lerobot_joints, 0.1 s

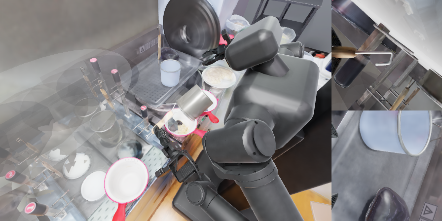R joints 24 -25 -49 -139 -6 53 64, 382 -425 381, 76 32 -56, 47 -87 13, 70. L joints 53 19 1 -131 138 20 -8, 310 157 319, 93 -36 -1, 24 59 77, 14. Camera 35 453 951, 38 -51 -77, -80 -60 0
{"right_j1.pos": 24.1, "right_j2.pos": -25.5, "right_j3.pos": -48.5, "right_j4.pos": -139.2, "right_j5.pos": -5.7, "right_j6.pos": 53.0, "right_j7.pos": 64.2, "right_grip.pos": 64, "left_j1.pos": 53.3, "left_j2.pos": 19.4, "left_j3.pos": 1.4, "left_j4.pos": -131.1, "left_j5.pos": 138.1, "left_j6.pos": 19.7, "left_j7.pos": -7.9, "left_grip.pos": 13}

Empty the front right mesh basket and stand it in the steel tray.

{"right_j1.pos": 24.1, "right_j2.pos": -25.5, "right_j3.pos": -48.5, "right_j4.pos": -139.2, "right_j5.pos": -5.7, "right_j6.pos": 53.0, "right_j7.pos": 64.2, "right_grip.pos": 65, "left_j1.pos": 53.3, "left_j2.pos": 19.4, "left_j3.pos": 1.4, "left_j4.pos": -131.1, "left_j5.pos": 138.2, "left_j6.pos": 19.7, "left_j7.pos": -7.9, "left_grip.pos": 0}
